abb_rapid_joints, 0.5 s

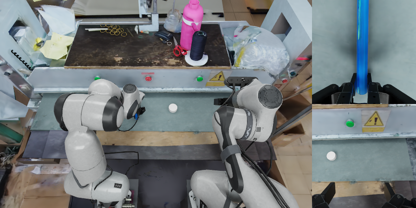R joints -4 -63 -7 -160 -3 126 -8, 352 -312 445, 47 -1 -88, -2 -100 -1, 88. L joints -6 19 -4 -142 9 163 -34, 476 162 67, 6 1 -100, 27 -96 0, 21. Camera -108 -1 1203, 51 2 -86, 1 -100 -2
T_ROB_R: MoveAbsJ [-4.4,-62.5,-7.4,-160.4,-2.9,126.0,-7.9], vmax, fine, tool0;
T_ROB_R: g_MoveTo 87.8;
T_ROB_L: MoveAbsJ [-5.9,18.7,-3.9,-142.1,8.7,163.5,-34.4], vmax, fine, tool0;
T_ROB_L: g_MoveTo 21.0;

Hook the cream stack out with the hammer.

T_ROB_R: g_MoveTo 87.9;
T_ROB_L: MoveAbsJ [-8.8,9.3,-1.2,-159.4,10.0,170.9,-40.4], vmax, fine, tool0;
T_ROB_L: g_MoveTo 0.2;
